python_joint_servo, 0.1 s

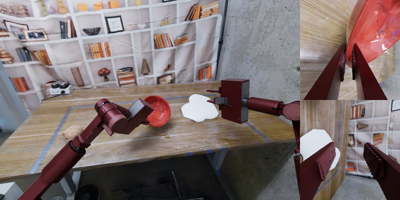R joints 159 -67 -93 -94 47 74 -102, 752 -282 205, 86 42 -30, 27 13 95, 41. L joints 15 99 -48 -80 -23 81 -81, 723 16 76, 59 -43 -68, 25 -71 66, 7. Base. Camera 175 0 524, 86 0 -51, 0 -100 0
right.servo_j([2.772, -1.169, -1.617, -1.642, 0.827, 1.287, -1.772])
right.gripper.move(0.041)
left.servo_j([0.264, 1.730, -0.846, -1.404, -0.407, 1.421, -1.418])
left.gripper.move(0.007)
base.move(0.000, 0.000, 0.000)

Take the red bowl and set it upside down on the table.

right.servo_j([2.770, -1.174, -1.623, -1.660, 0.813, 1.291, -1.753])
left.servo_j([0.301, 1.701, -0.718, -1.470, -0.249, 1.351, -1.443])
left.gripper.move(0.000)
